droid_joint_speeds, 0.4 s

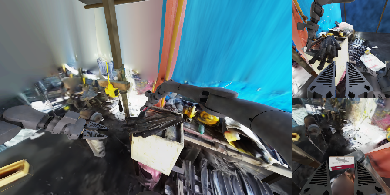R joints 28 -18 -83 -58 75 -49 4, 752 41 41, 45 41 -80, 67 -74 0, 93. L joints 95 69 -41 -104 -40 -2 -78, 380 263 139, 19 -82 -55, -98 -15 -13, 36. Base. Camera 57 24 563, 87 0 -50, 0 -100 0

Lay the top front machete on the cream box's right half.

[0.00, -0.04, 0.01, -0.07, 0.02, -0.02, -0.04, 0.23, 0.00, 0.00, 0.00, 0.00, 0.00, 0.00, 0.00, 0.70, 0.000, 0.000, 0.000]
